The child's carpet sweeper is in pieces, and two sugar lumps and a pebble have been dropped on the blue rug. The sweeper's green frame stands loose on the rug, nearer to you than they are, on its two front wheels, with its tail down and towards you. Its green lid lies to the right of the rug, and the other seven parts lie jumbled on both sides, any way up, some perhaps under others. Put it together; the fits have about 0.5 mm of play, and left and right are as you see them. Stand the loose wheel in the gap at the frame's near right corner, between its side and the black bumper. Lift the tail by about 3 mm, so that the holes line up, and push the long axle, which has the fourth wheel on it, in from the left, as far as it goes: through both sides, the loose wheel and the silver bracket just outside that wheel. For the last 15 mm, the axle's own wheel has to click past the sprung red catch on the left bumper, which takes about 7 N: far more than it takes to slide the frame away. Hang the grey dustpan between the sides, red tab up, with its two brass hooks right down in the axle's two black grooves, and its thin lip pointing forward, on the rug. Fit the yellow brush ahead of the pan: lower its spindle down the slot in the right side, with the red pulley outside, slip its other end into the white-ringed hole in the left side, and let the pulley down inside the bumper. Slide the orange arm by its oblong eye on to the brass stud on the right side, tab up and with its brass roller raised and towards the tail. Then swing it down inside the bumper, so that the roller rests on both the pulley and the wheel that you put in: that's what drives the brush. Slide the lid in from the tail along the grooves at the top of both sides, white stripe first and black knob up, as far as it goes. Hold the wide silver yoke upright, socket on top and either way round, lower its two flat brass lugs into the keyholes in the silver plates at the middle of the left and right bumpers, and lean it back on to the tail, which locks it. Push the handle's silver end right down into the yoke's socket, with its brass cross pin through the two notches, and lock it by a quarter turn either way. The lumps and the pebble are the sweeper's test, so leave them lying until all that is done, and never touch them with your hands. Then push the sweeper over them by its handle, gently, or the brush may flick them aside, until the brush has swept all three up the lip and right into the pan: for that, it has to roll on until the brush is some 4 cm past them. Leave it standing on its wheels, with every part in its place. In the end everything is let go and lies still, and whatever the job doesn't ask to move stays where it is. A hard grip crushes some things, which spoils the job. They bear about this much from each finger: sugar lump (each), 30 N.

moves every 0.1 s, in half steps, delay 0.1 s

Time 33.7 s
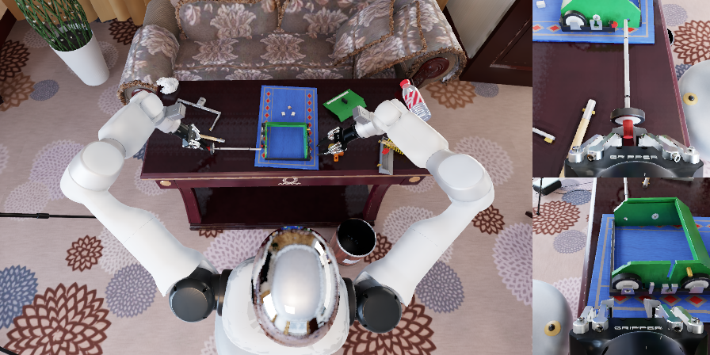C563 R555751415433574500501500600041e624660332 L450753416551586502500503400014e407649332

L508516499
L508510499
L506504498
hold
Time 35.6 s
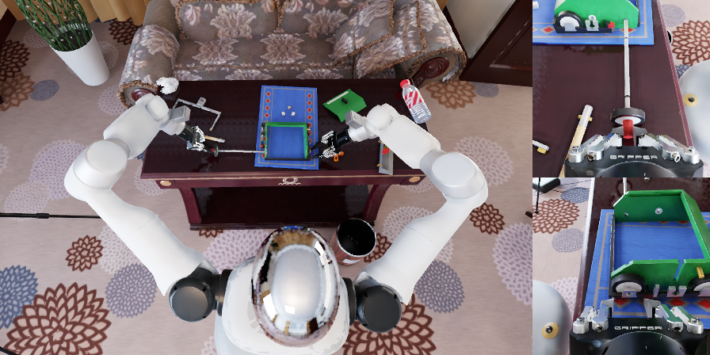C563 R550757415433574500501501600041e622662334 L453755416552585501498503400014e408650334

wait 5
L500502502
hold
hold
hold
hold
L504500502
L510500501
L514500499
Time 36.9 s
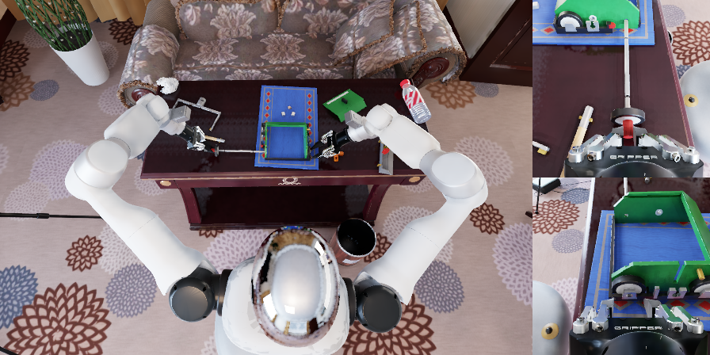C563 R550756415433574500501500600041e622662334 L454756416552585502498503400014e409650334

L516500497
L512500497
L506500498
hold
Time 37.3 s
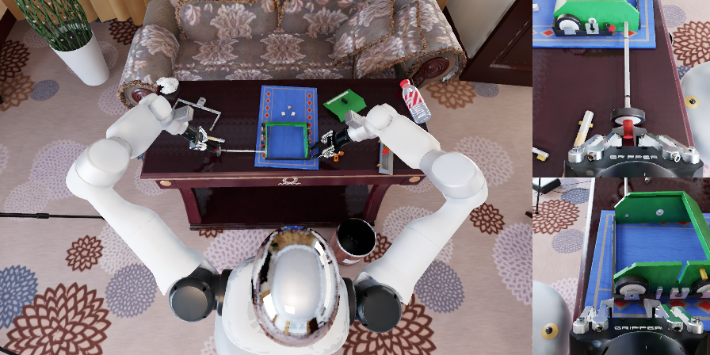C563 R550756415433574500501500600041e622662334 L455756416552585502498503400014e409650334

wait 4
L512500499
L524500498
L532500497
L530500498
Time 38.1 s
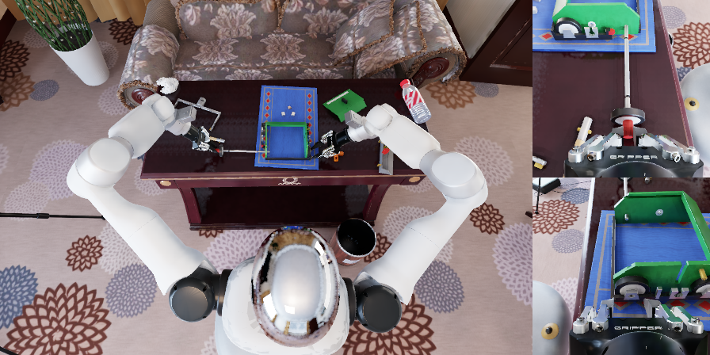C563 R550756415433574500501500600041e622662334 L459756416552585501498503400014e410649335

L536500497500498500490
L544500498
L548500498498498498490
L548500498
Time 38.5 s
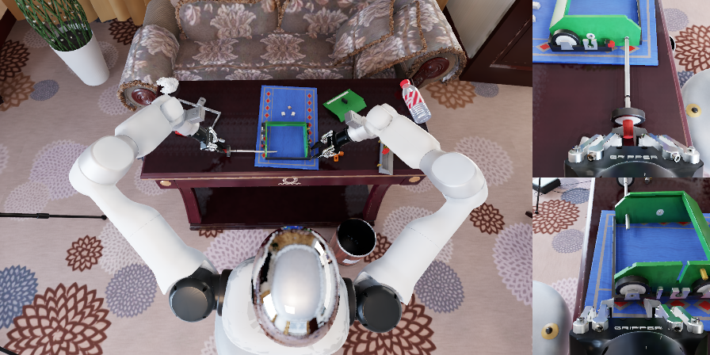C563 R550756415433574500501500600041e622662334 L466756416552585502500503400014e412648336

L546502498
L548504496
L544502496
L538502497500502498490
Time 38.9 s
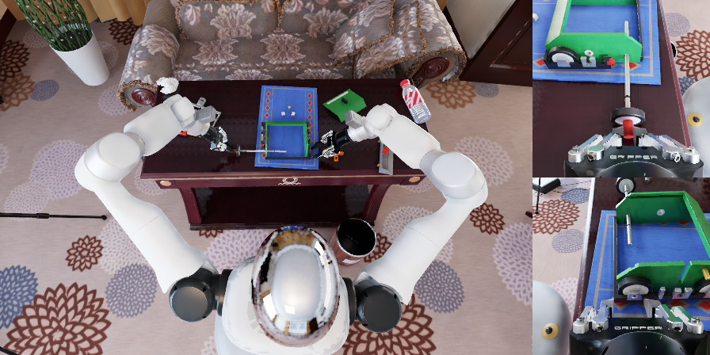C563 R550756415433574500501500600041e622662334 L475756416553585502500502400014e415647338

L524502498
L520502498
L520500500
L520500498
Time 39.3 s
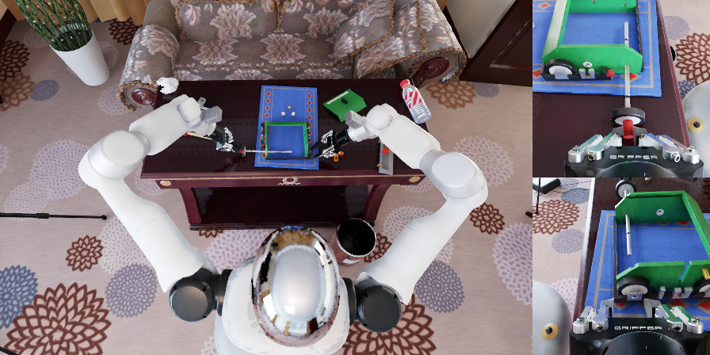C563 R550756415433574500501501600041e622662334 L480756416553585502500502400014e417646339

L512500499
L510500499
L514500501500500498490
L516500501
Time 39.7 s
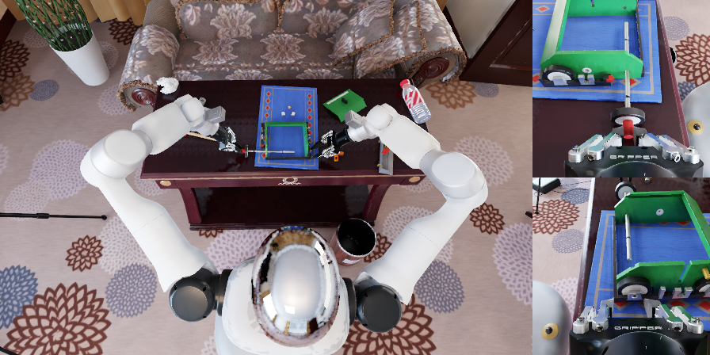C563 R550756415433574500501501600041e622662334 L482756415553585502500502400014e418646340

L514500499
L508500499
L504500500
hold
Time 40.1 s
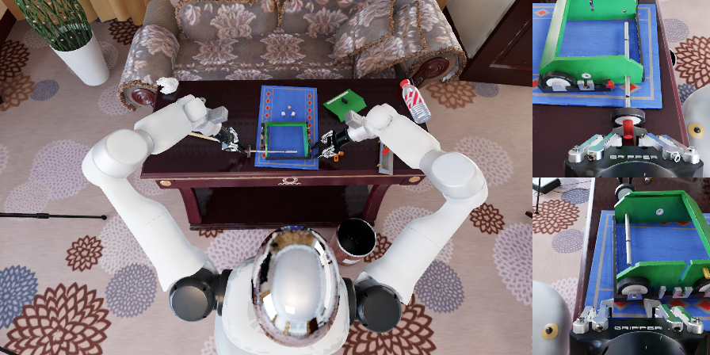C563 R550756415433574500501501600041e622662335 L485755415554584502500502400014e418646340

hold
R500500506500496500500
R501500512500494500500
R501500516502494500500
R501500510
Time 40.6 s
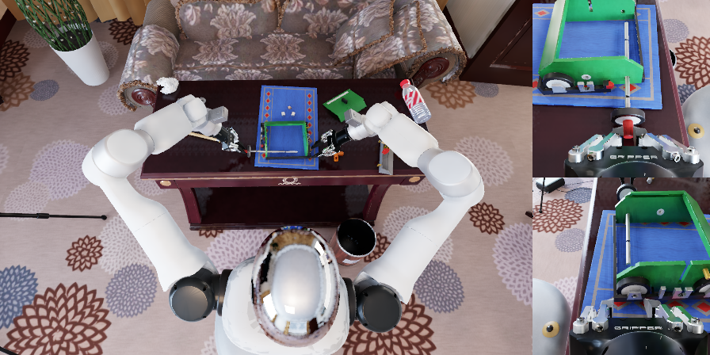C563 R550756416433574498498500600041e621662336 L485755415554584502500502400014e418646340

R502500504
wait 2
L508500499
L514500499
L518500499
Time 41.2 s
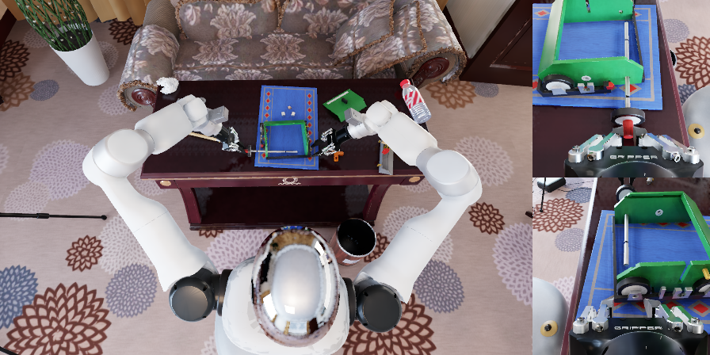C563 R550756417433574498497500600041e620663337 L486755415554584502500502400014e419646340

L516500497498498498490
L516500497
L514500497498496498490
L516500497498496498490
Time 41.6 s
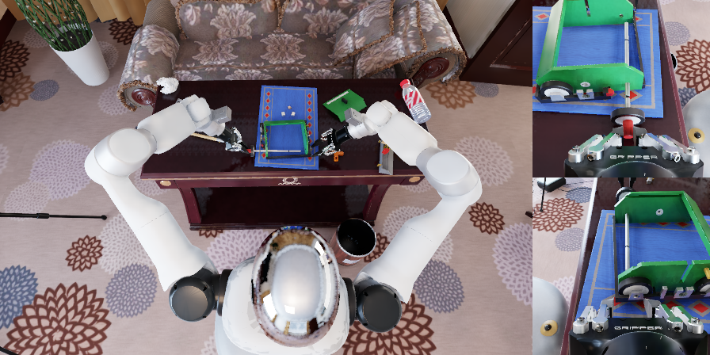C563 R550756417433574498497500600041e620663337 L489755415554584502501501400014e420646341

L510502497
L504500498
hold
hold
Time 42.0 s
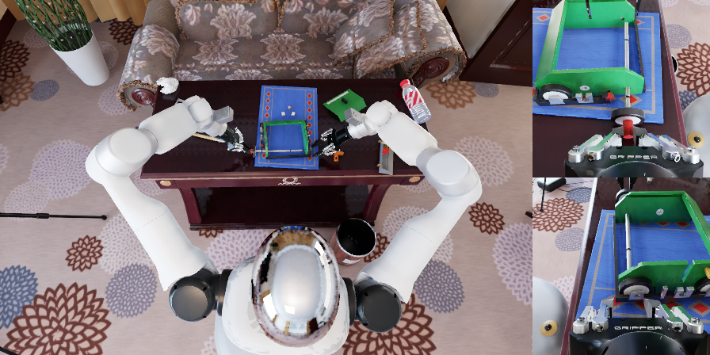C563 R550756417433574498497500600041e620663337 L490755415555584502503501400014e420646341

L504502498
L506502496
L506500498500498500490
L506500498500496500490
L506500498498494498490
L508500497498494498490
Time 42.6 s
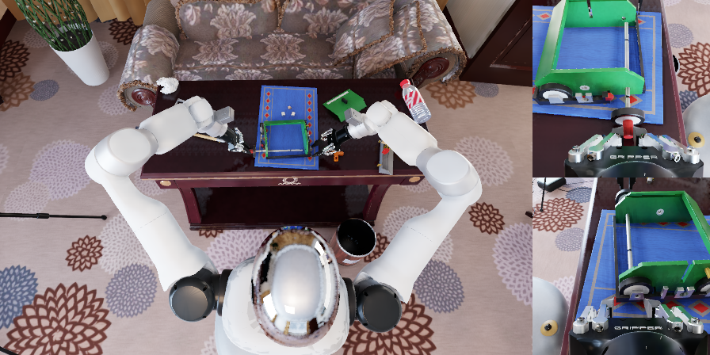C563 R550756417433574498497500600041e620663337 L490756415554584503504501400014e420646341

L508500497
L508500495
L506500498
L506500498
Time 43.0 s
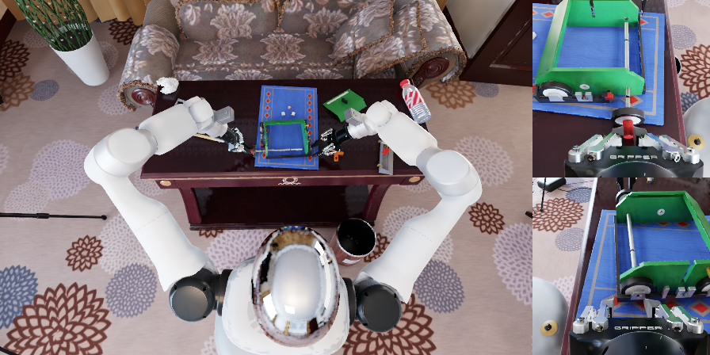C563 R550756417433574498497500600041e620663337 L490755415554584504507500400014e420645341

L508500497
L508500497
L506500498
L506500498
L508500497
L508500497
L506500498
L506500498
L506500498
L510500497
L512500497
L512500497502498498490
L514500499
L514500497
L508502495
hold
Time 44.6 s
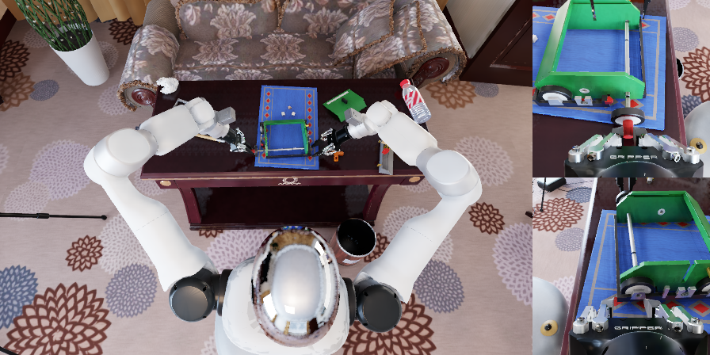C563 R550756417433574498497500600041e620663337 L492755415555583505508501400014e420645341

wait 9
L500502500496500498490
hold
hold
hold
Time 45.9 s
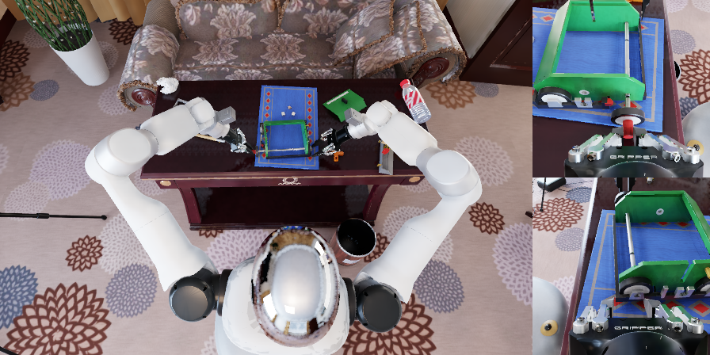C563 R550756417433574498497500600041e620663337 L493755415556583503508499400014e420646341

hold
L502500502
L508500501
L510500501
L512500501
L508500501
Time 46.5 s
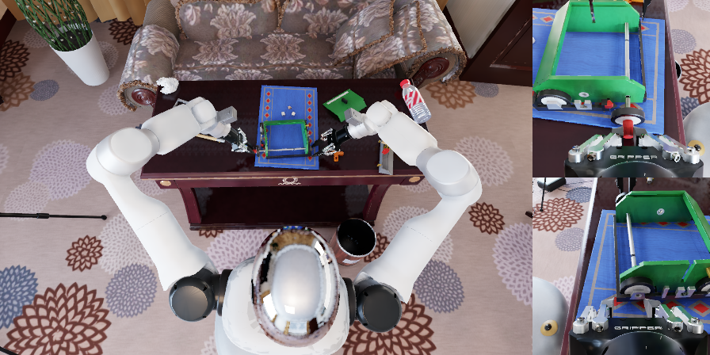C563 R550756417433574498497500600041e620663337 L494755415556583504508499400014e421646342

L504500500
hold
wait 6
L508500499
L514500501
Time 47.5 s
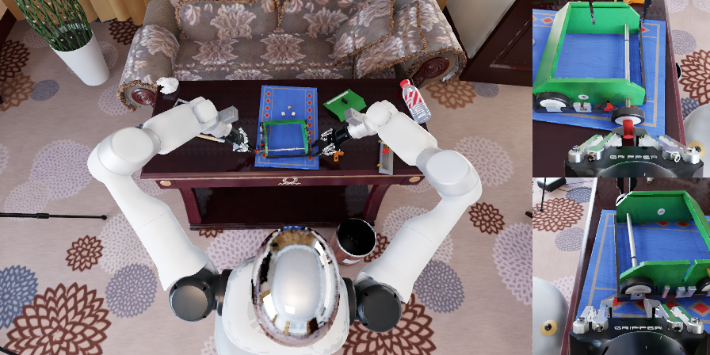C563 R550756417433574498497500600041e620663337 L495755415556583503508499400014e421646342

L518500501
L518500501
L510500501
L514500501
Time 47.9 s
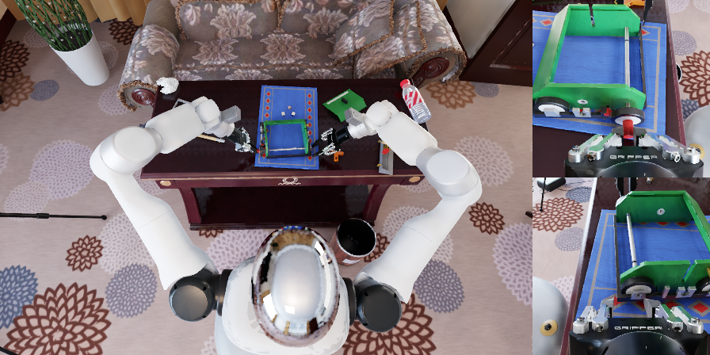C563 R550756417433574498497500600041e620663337 L497755415555583503508499400014e422646343

L518500501
L518500499
L520500498
L518500499
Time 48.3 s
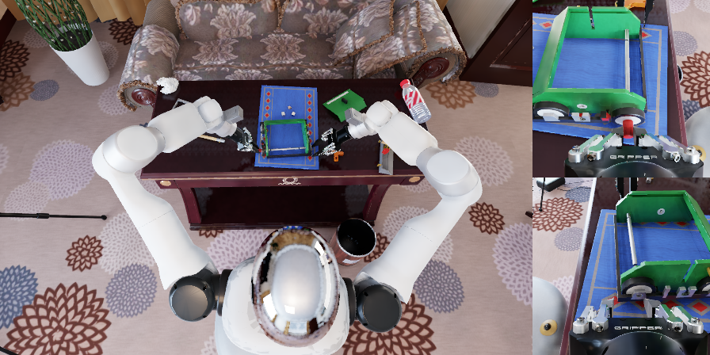C563 R550756417433574499498500600041e620663337 L499755416555583504508499400014e423646343

L516500497
L508500497
L506500498
L506500498
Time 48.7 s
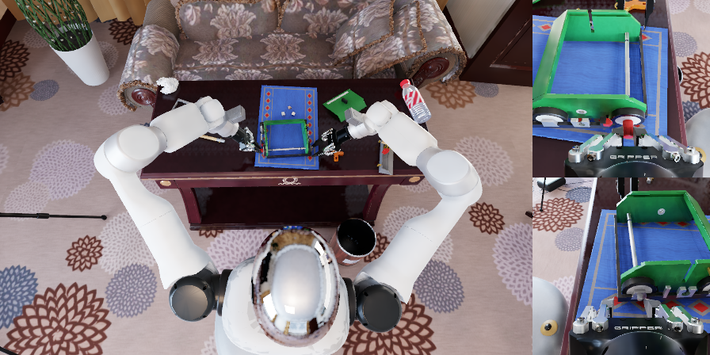C563 R550756417433574498497500600041e620663337 L500755416556583503508499400014e424646344

L506500498
L506500498
L504500498
L504500498
L506500498
L506500498
L504500498
L504500498
L506500498
L506500498
L502500500
L500500500
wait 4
L500500500500500500514
L500500500500500500511
L500500500502500500509
hold
hold
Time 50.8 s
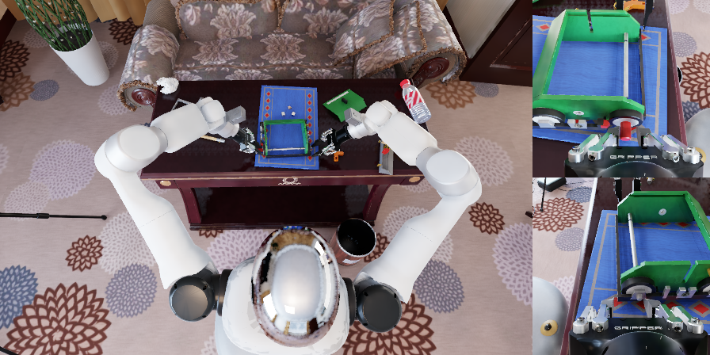C563 R550756417433574498497500600041e620663337 L501756415556583503508499400023e424646344

L496496502
hold
hold
hold
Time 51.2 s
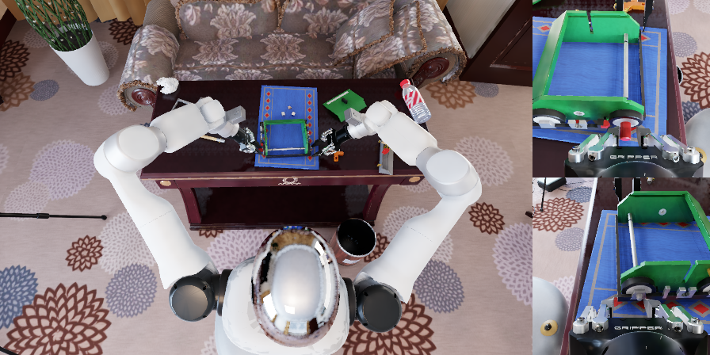C563 R550756417433574498497500600041e621663336 L501755416556583504508499400023e424645343

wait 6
R518478501 L486480499
R538456501 L472458498
R539424509 L462438497500494500500
R529408508 L463432491500488500500
R539412505504504498500 L468428480500478498500
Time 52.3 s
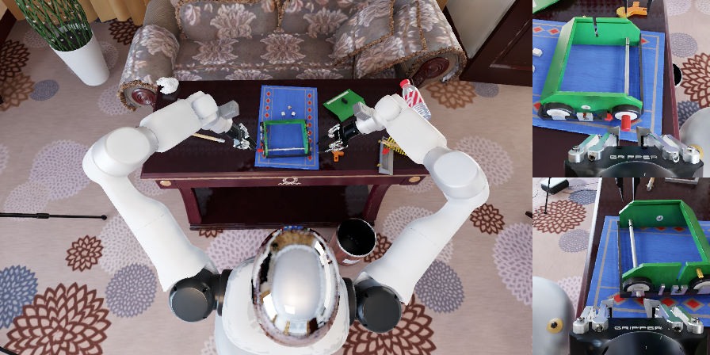C563 R555749416433574497497501600041e622660334 L496748415555583505509499400023e421642339

R557422505506506496500 L472426472500470498500
R570460502505506494500 L478436472500472498500
R576492500505508492500e516482473 L484446473500478498500
R578510498503508492500e514486475 L484454475500480500500
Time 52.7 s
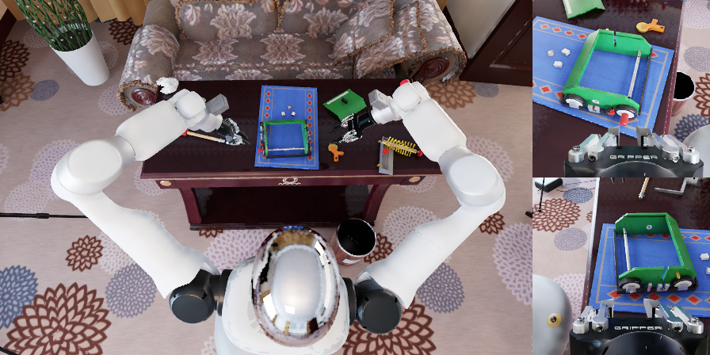C563 R566734417435576502500497600041e626654327 L489732412554582517530500405023e411635325

R550504498502504496500 L491472485500488500500
R548504498502504496500 L493470485500488498500
R564504499504506494500 L485462483500480498500e494472454
R580506498505508492500 L482448481502478500500e499462442
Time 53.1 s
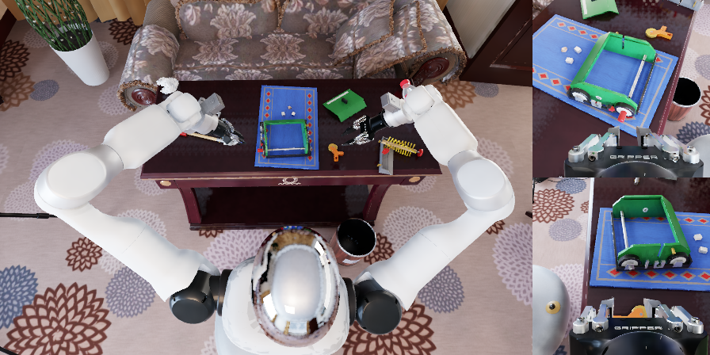C563 R577735416438578506504496600041e628653323 L486725408552582523542499409023e408632316

R550504500504504496500 L489472485500488502500
R546502500504504496500 L499492492
R562506499504506494500 L500504498e518482501
R580506498504508494500 Le524478500
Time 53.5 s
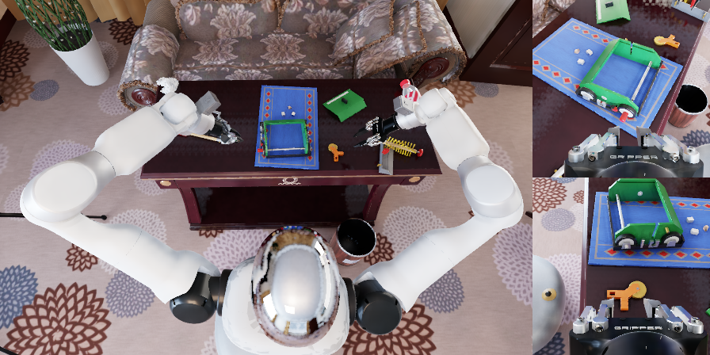C563 R589736415441580510507493600041e632653320 L484720407550582528549500413023e408627310

R550502500502506496500e501490490
R550502500504504496504e499488492
R564504499505504492500
R582506499505508492500 Le520482498
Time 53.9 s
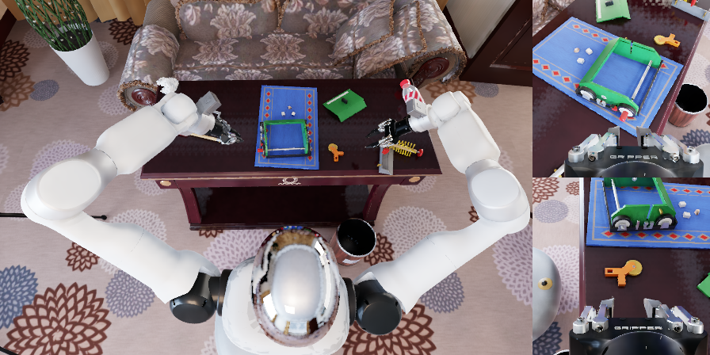C563 R600737415444582513510490599043e633652317 L484720406550582528548500413023e410625310

R550502500502506496500 Le522480498
R550502500502506496500
R564504499504506494500
R580506498505508492500
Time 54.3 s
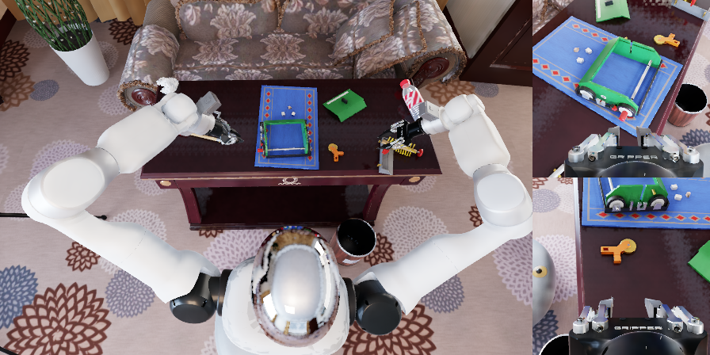C563 R612738415448584517513488598044e635653314 L484720406550582528548500413023e412623310

R550504498504504496500
R548502500504504496500e500494498
R564504499504506494500e500496498 Le516486499
R582506497503508492500 Le516486499
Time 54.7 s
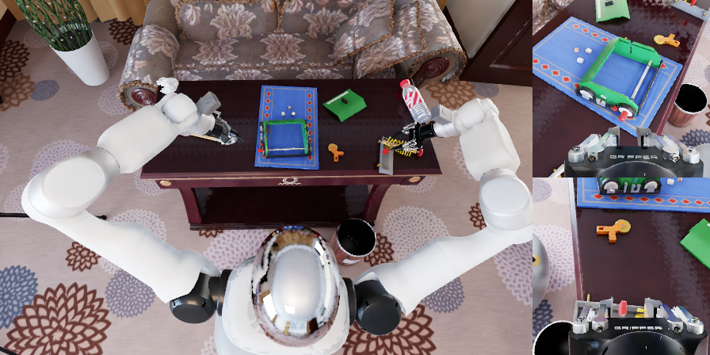C563 R623739414451585521516485598044e637654312 L484720406550582528548500413023e412623310

R552502500504506496500
R554504498502506496500
R566506497504506494500
R582508497505508492500
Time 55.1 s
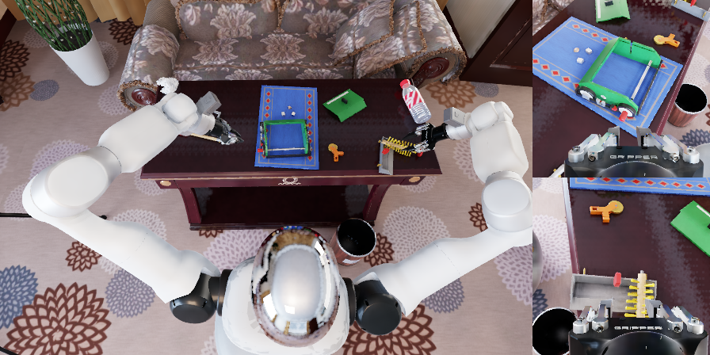C563 R634739414455586525519482596044e638654311 L484720406550582528548500413023e414621310

R552506498502506494500e498500502
R550504498502504494500e496500506
R560504499504504494500
R570506498504506494500
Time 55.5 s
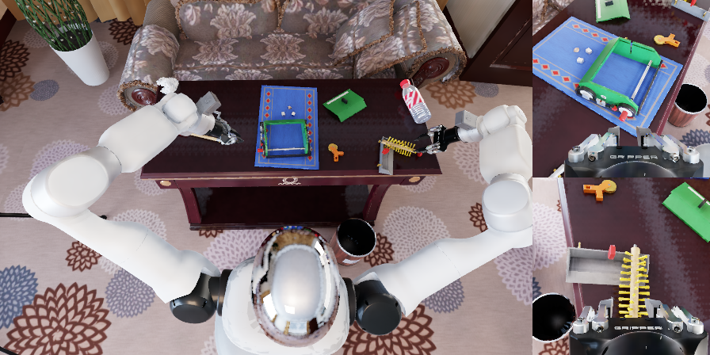C563 R646740414459587529521478595044e638655311 L484720406550582528549500413023e414621310

R556508495502506496500
R540512497502504496500
R532516497
R528520498500504496500 Le508492499
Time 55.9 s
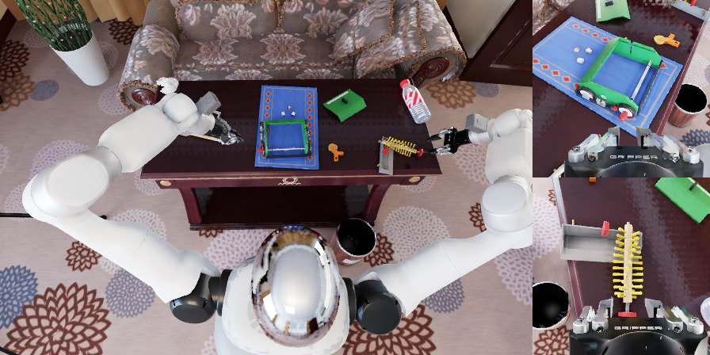C563 R655741413462587531524476594044e639658311 L484720406550582528548500413023e414621310

R524516498 Le510492499
R518512499
R516512499502502498500
R516510499
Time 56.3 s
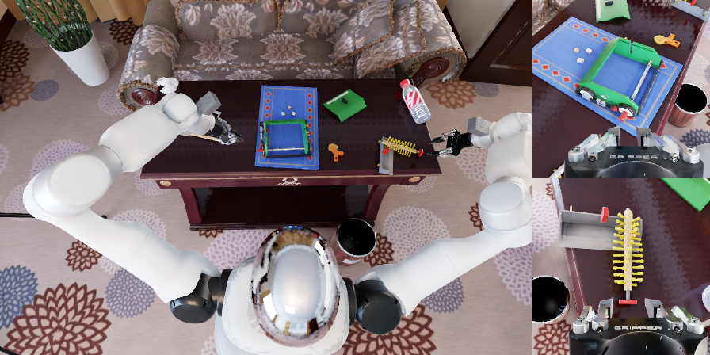C563 R659745413465588532525476594044e640660312 L484720406550582528548500413023e415620310

R514508497
R514510499
R510506499
R506502500
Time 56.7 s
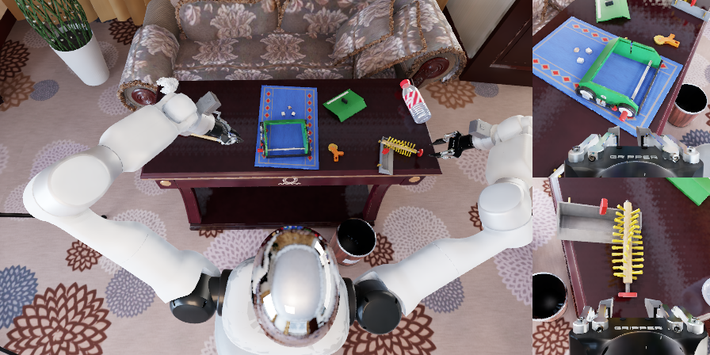C563 R662747413465588533525475593044e640661312 L484720406550582528549500413023e415620310

R502498502
hold
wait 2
R495518506
R487534513
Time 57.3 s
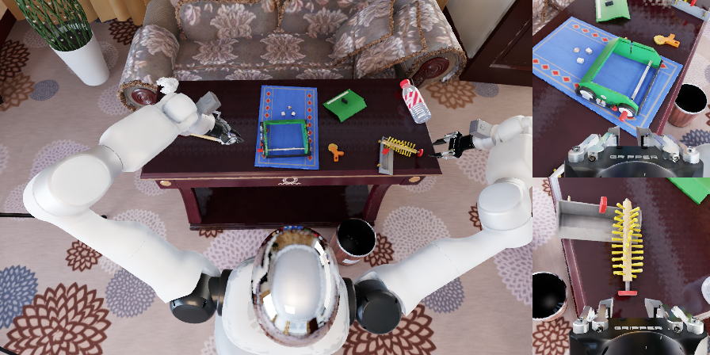C563 R662747413465588533526475593044e640661312 L484720406550582528548500413023e415620310

R483538513500500498500
R489520507
R492516503
R494520504
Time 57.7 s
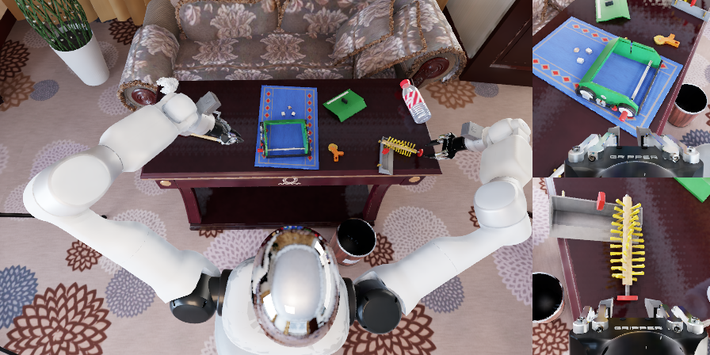C563 R660752415466588534526474593044e640663314 L484720406550582528548500413023e415620310

R492522505
R492518505
R496510504
R494508504
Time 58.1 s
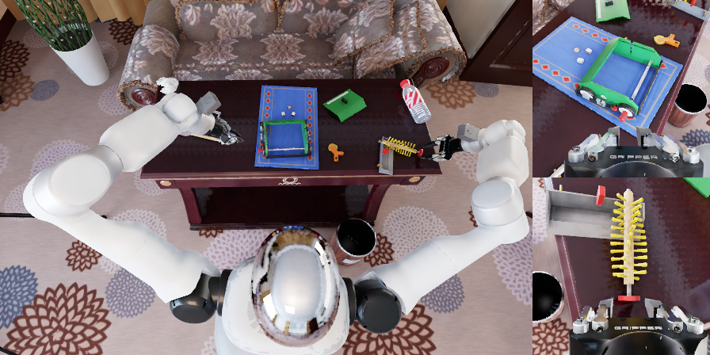C563 R659756416466588533526475593044e639664315 L484720406550582528548500413023e415620310

R495510506
R493512507
R494512504
R496506504500500500460
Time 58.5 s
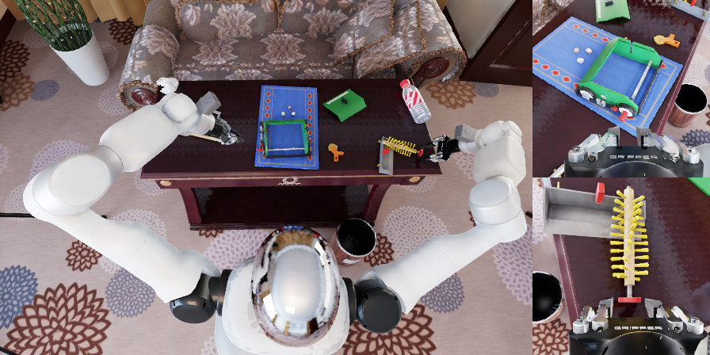C563 R658758417466588533526475593044e639664316 L484720406550582528548500413023e415620310

R496502502500500500460
R498498502500500500467
R498498502500500500472
R500498502500500500472
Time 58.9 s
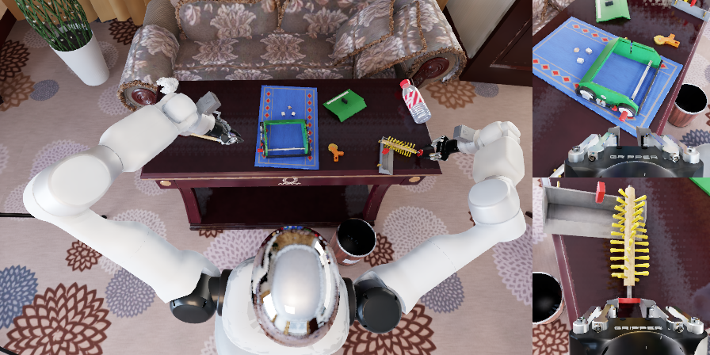C563 R658759417466588533526475593030e639665317 L484720406550582528548500413023e415620310

R500498502500500500472
hold
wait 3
R500470500
R500440500
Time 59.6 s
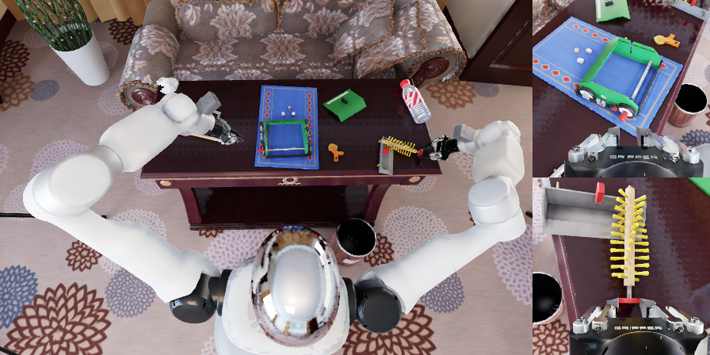C563 R658758417466588533526475593030e639664317 L484720406550582528548500413023e415620310

R495424514502508498490
R490430521500518496490
R476458526498526494490
R470484530496532494490
